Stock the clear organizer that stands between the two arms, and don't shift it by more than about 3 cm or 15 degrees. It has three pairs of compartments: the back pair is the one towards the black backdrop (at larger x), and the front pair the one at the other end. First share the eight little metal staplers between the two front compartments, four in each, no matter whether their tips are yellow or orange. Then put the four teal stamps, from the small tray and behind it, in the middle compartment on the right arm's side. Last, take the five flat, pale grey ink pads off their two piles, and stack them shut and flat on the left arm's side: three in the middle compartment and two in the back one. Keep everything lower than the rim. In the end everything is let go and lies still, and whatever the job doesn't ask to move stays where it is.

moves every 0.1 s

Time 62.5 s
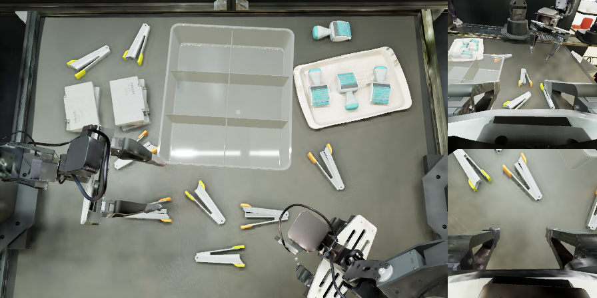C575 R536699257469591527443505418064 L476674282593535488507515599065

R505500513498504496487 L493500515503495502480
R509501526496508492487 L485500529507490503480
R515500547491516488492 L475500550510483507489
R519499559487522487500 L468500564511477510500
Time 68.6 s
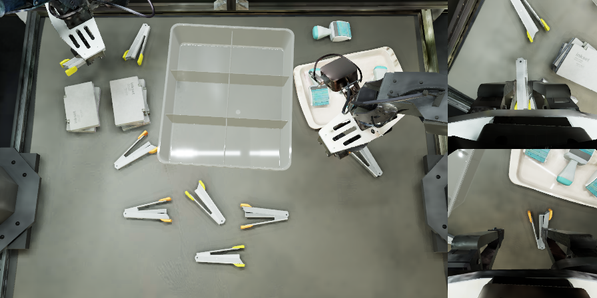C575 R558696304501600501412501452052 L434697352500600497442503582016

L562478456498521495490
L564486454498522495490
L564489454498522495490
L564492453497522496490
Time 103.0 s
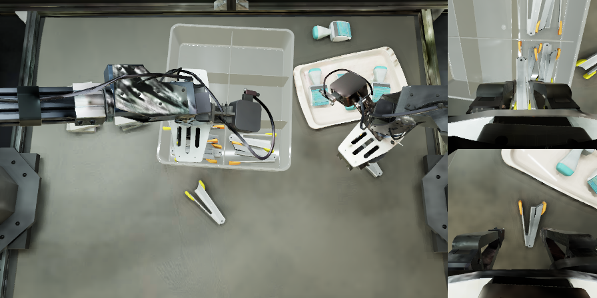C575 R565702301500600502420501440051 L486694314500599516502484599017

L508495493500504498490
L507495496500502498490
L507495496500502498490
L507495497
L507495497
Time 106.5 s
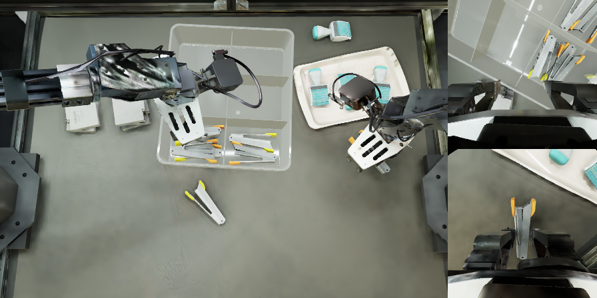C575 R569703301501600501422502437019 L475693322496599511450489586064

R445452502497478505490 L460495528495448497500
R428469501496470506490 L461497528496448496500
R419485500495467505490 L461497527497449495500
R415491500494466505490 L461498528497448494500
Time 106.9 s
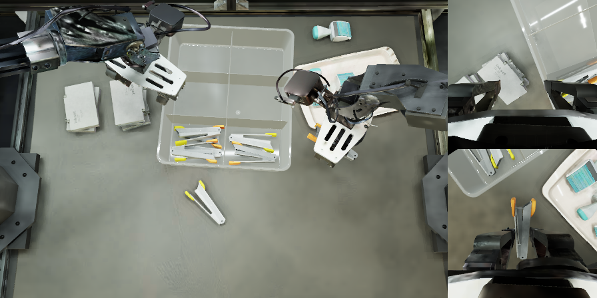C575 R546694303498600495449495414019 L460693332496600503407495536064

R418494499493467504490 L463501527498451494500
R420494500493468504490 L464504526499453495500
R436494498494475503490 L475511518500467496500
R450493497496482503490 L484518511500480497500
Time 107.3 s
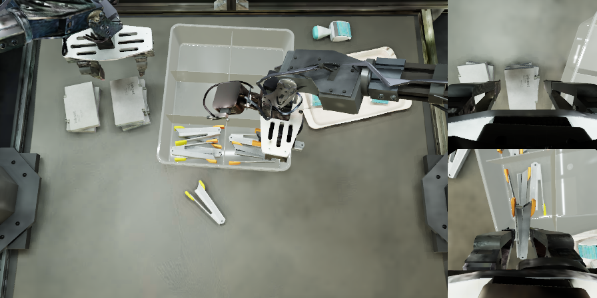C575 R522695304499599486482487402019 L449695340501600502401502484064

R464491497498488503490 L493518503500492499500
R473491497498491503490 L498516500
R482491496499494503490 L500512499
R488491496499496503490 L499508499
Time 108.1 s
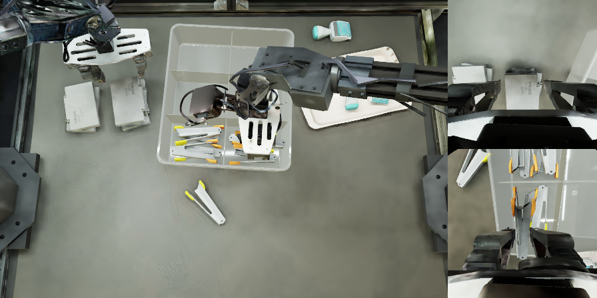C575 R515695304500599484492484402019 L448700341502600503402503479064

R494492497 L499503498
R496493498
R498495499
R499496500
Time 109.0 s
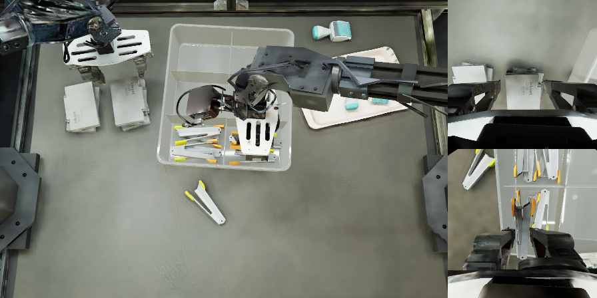C575 R514693303499599484493484401019 L448700340502600502402502479064

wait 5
R500516499
R500532497
R501540496
R503542494
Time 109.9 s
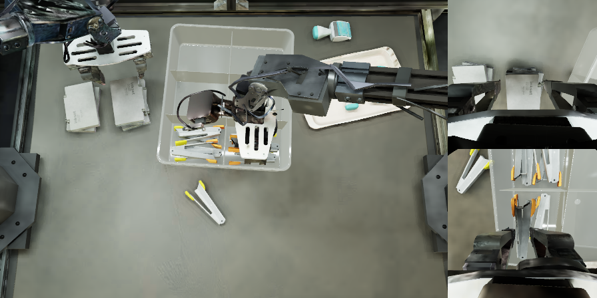C575 R513699303496599485493485401019 L448700340502600502402502479064

R504535495
R504528495
R504519497
R504514497
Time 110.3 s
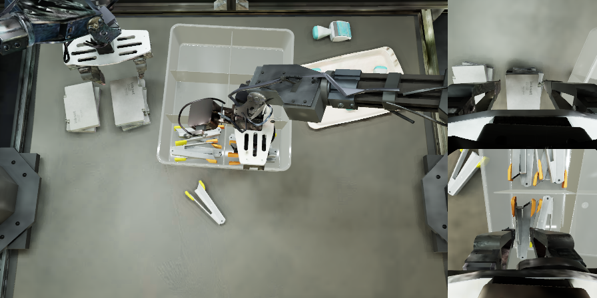C575 R512705302496599485493485401019 L448700340502600502402502479064

R504511497
R505511497
R505510497499500498515
R505510497499500498515
R503508498500500498512
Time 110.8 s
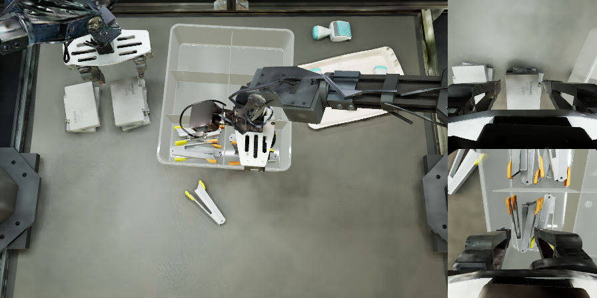C575 R513706302497599484493484401032 L448700340502600502402502479064

R502506498
R502503500
hold
hold
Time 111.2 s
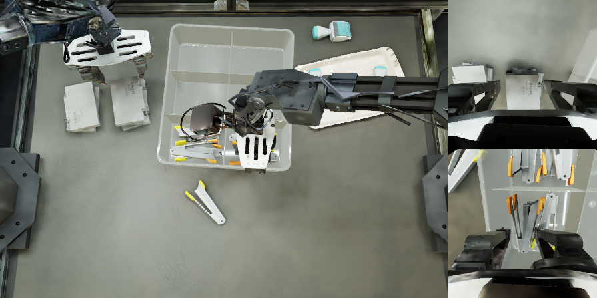C575 R513707301498599484494484401033 L448700340502600502402502479064

R500484502500499500500
R500468503500498500500
R492458499502480501500
R484453495503463503500
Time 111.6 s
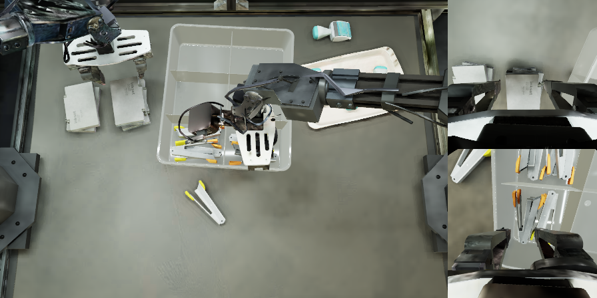C575 R514700301503599485508485402033 L448700340502600502402502479064

R480464488503452504513
R480477485503449503513
R481489485504449503508
R481493485503450503500
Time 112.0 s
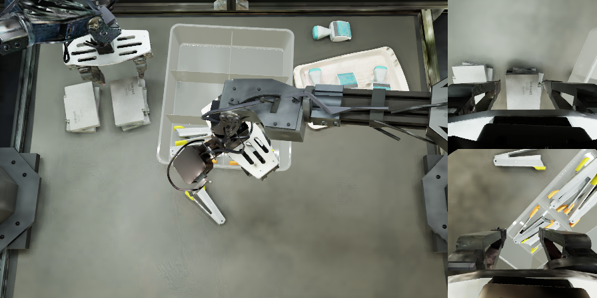C575 R507694295507599491566489426045 L448700340502600502402502479064

R481495485502450504500
R481496484502450504500
R481496485502449504500
R480496484501449505500
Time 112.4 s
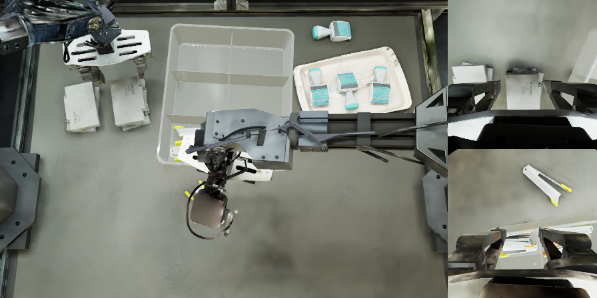C575 R502694288507600498598493482045 L448700340502600502402502479064

R480497484500450505500
R480498484499450505500
R481503485499454504500
R482507486499456504500
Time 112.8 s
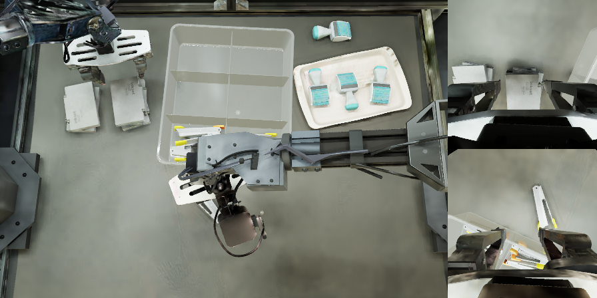C575 R497696282504600500590497544045 L448700340502600502402502479064

R485511488499467504500
R489514492499476503500
R493514495499487502500
R498514498499494500500
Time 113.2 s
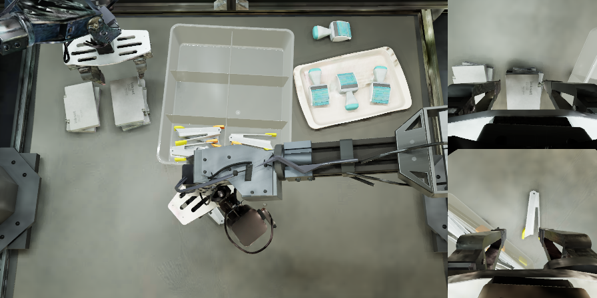C575 R494700279500600499575500567045 L448700340502600502402502479064

R500508498
R500503499
hold
hold
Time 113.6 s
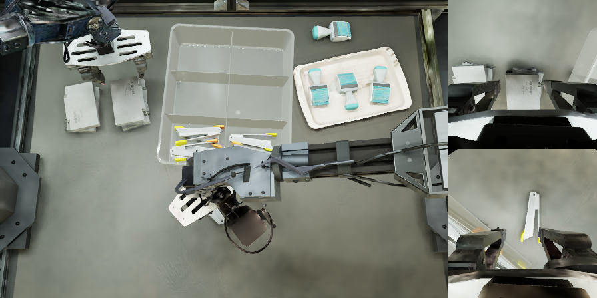C575 R494702279500600499574500567045 L448700340502600502402502479064

R500498500
R500498500
R500498500
R500498500
hold
R500498500
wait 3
R496506493
R492513485
R492520485
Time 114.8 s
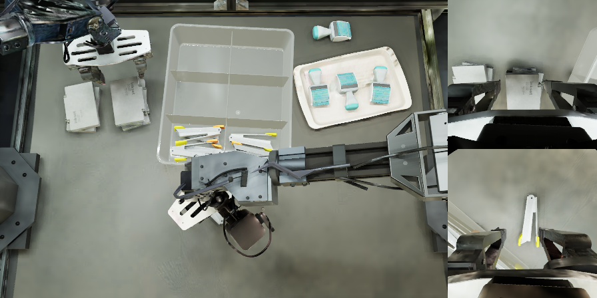C575 R493705277501600499573500568045 L448700340502600502402502479064

R493522488
R494518494
R496517498
R498516499
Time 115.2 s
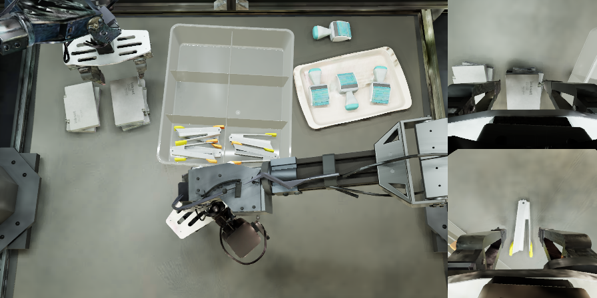C575 R491710275500600499573501568045 L448700340502600502402502479064

R499517499
R500513499
R501509499
R502505500
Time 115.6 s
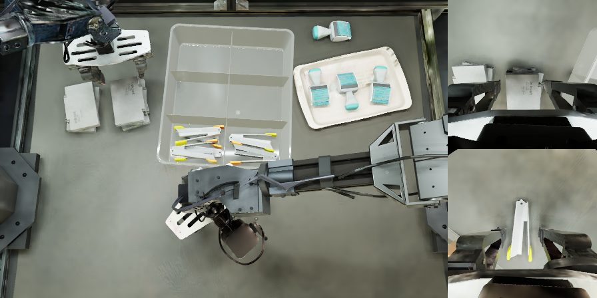C575 R491713275500600499573501568045 L448700340502600502402502479064

R502505500
R502505500
R501503500
R501502500500500500460
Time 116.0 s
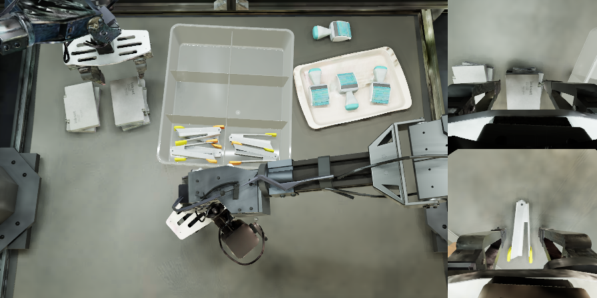C575 R491714275500600499573501568038 L448700340502600502402502479064

R501502500500500500460
R501502501501500500468
R502502501501500499482
R501501500500500500482
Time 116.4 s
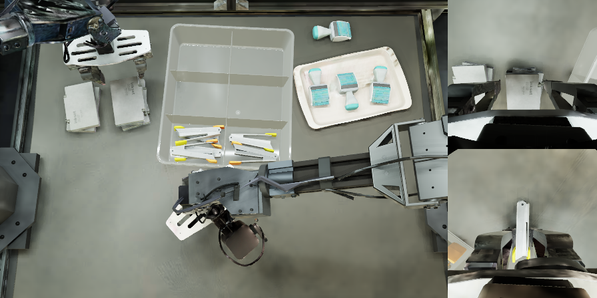C575 R491714274499600499574501568018 L448700340502600502402502479064

R501502500500500500482
R501485500
R501468500
R501443501500502500490
R495421501500503503490
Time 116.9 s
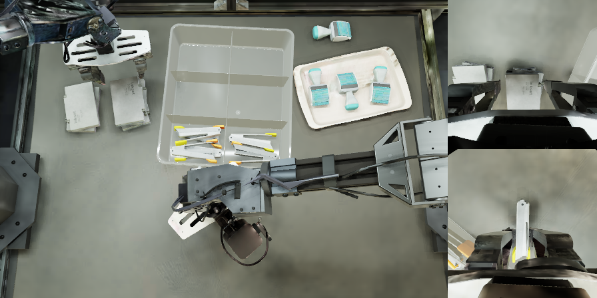C575 R494706275504600499574497567018 L448700340502600502402502479064

R498428509499521506490
R505447517499538507490
R509467524499547508490
R512480530500550507490
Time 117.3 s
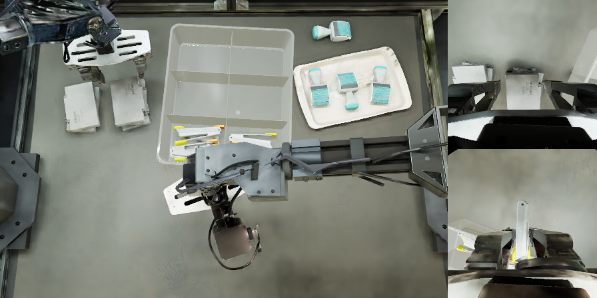C575 R496693279499600499596501527018 L448700340502600502402502479064

R512486530500550508490
R513487529501549508490
R513487528502549508490
R513487529502550507490
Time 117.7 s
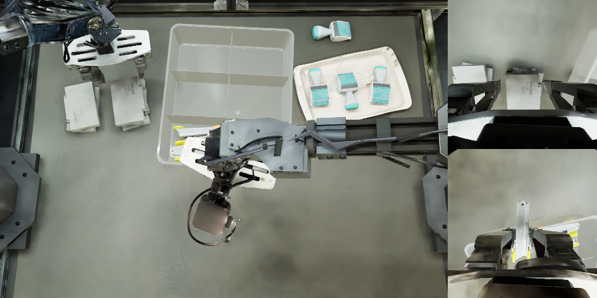C575 R501692289495600503593506464018 L448700340502600502402502479064

R512488529503550507490
R513488529503549506490
R513489530504549506490
R513489530505550506490
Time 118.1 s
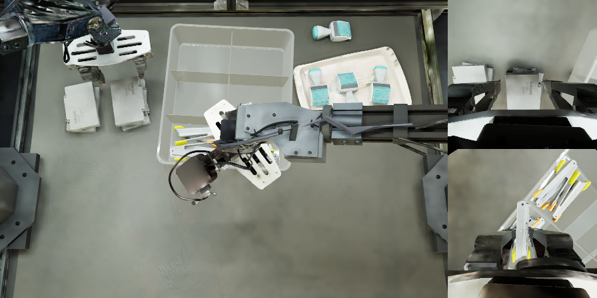C575 R506692299496599511552512415018 L448700340502600502402502479064

R513490528505546505490
R512490527505543504490
R509492521504533503490
R507494518503524503490
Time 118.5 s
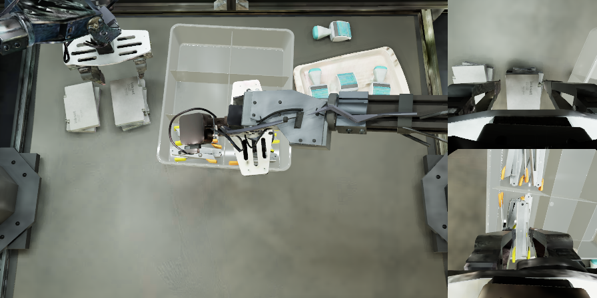C575 R512692307501599517505517402018 L448700340502600502402502479064

R503497512502515503490
R501499509502510503490
R498496507502505503490
R498495506501503502490
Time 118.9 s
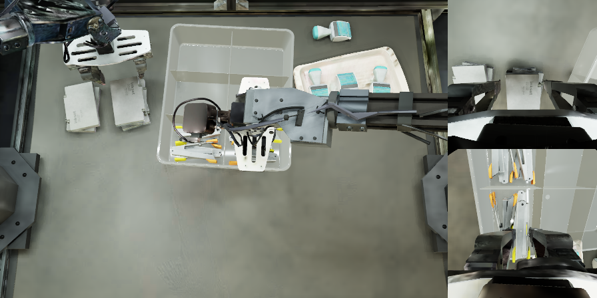C575 R513693309503598518495518402018 L448700340502600502402502479064

R497494505
R497494505
R497495505
R497495505
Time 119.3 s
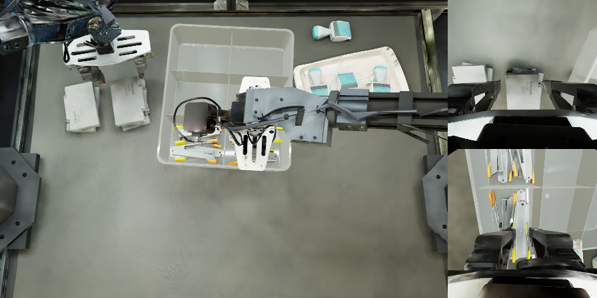C575 R514693309503598518494518402018 L448700340502600502402502479064

R497495504
R496495503
R496494501
R497496501
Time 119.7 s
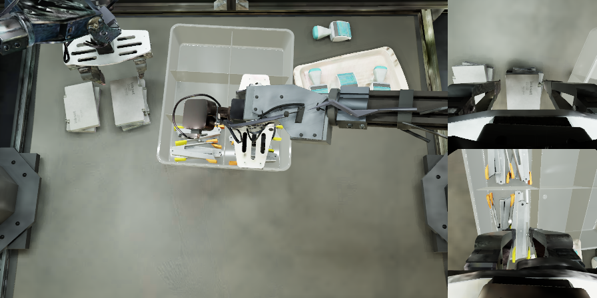C575 R513693310502598519493519402018 L448700340502600502402502479064

R498497501
R499498501
R499498500
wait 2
R500511501
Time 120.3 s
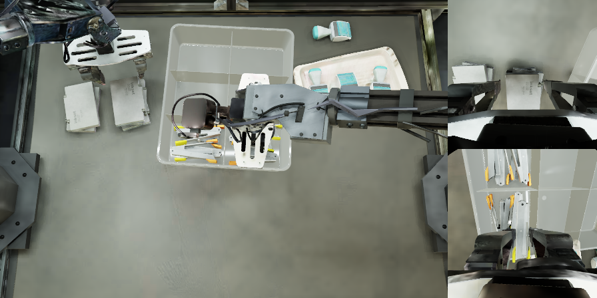C575 R512692310501598519493519402018 L448700340502600502402502479064

R500524503
R502531504
R505534503
R506530501
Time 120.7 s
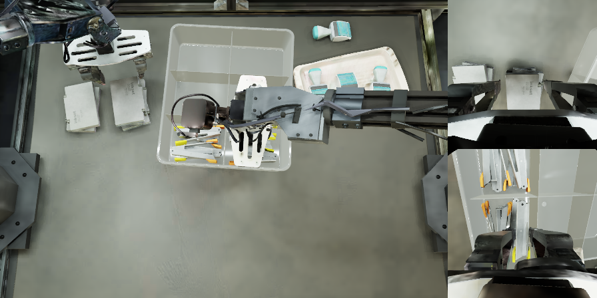C575 R511698312498598520492519402018 L448700340502600502402502479064

R507526500
R507520499
R507516499
R507513498
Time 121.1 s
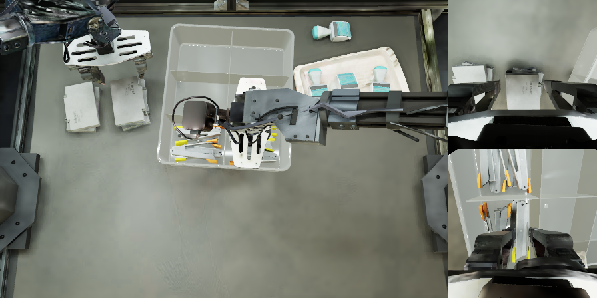C575 R511701312498598520492519402018 L448700340502600502402502479064

R507512498
R507512498500499497516
R505509499500499498516
R503506499500500499513
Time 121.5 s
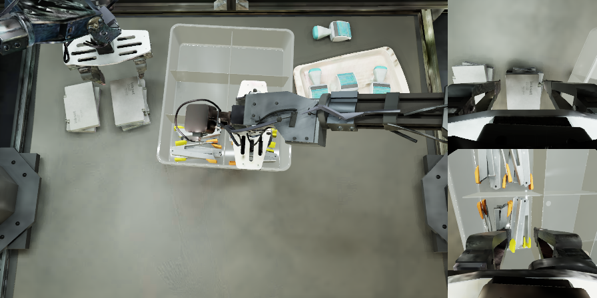C575 R512703312500598519493519402032 L448700340502600502402502479064

R502503499
hold
hold
hold
R502483500499501500500
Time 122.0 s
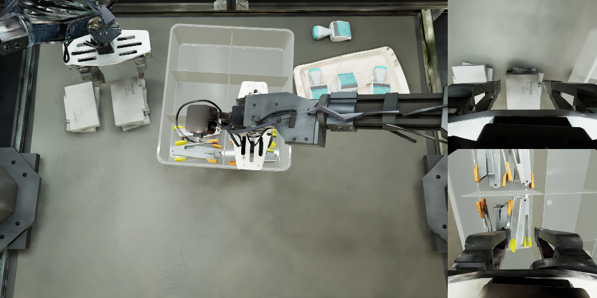C575 R513704312501598519493519402032 L448700340502600502402502479064

R503465500499503500500
R514450513498519502509
R524443526497534504509
R536458541496547506506
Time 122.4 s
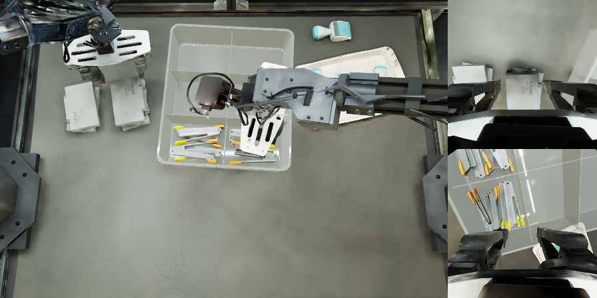C575 R521692316507599515466516407040 L448700340502600502402502479064

R541474547496552506500
R545487547496553506500
R545492544496552507500
R542495541497550508500
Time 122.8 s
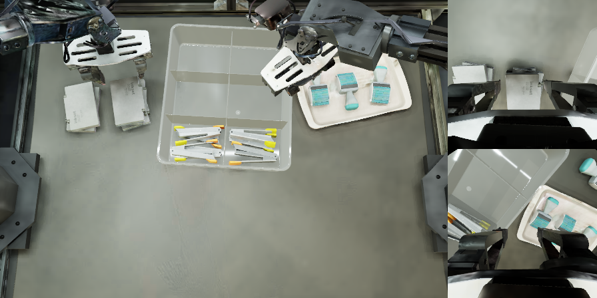C575 R538688333507600505415509448041 L448700340502600502402502479064

R540497540498548508500
R529504529499535506500
R519509519500522504500
R507512508500509503500
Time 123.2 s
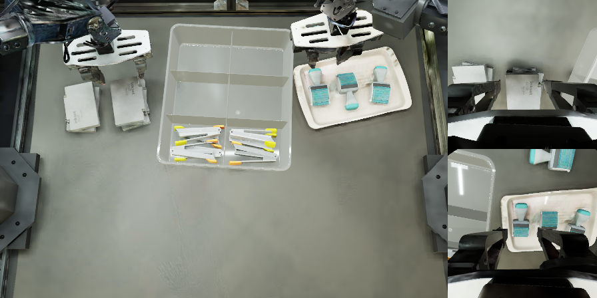C575 R549691342503600501401503487041 L448700340502600502402502479064

R501511503501503502500
R499507500
R499503500
hold
